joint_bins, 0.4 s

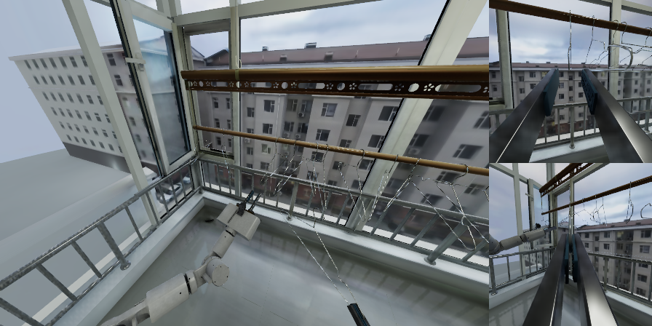R joints -115 46 29 -97 47 -79 -39, 225 -295 -25, 90 29 32, 30 -95 0, 2. L joints -106 -110 141 -58 -34 -33 37, 606 -53 44, 76 -54 35, -57 -82 -1, 28. Torso joints 85. Base. Camera 49 -1 508, 88 0 -47, 0 -100 0

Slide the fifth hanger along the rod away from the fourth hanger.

128 128 128 128 128 128 128 0 106 118 127 159 123 125 114 77 128 128 128 128
